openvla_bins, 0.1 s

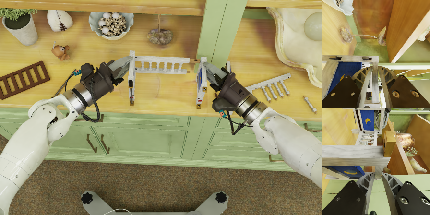R 134 -123 1019, -69 -68 26, 4 -39 -92, 12. L -93 -139 999, 75 -60 28, 1 -41 -91, 12. Camera 1048, 0 -40 -92

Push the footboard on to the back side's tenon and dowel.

128 127 129 127 126 127 0 128 128 128 128 128 128 0
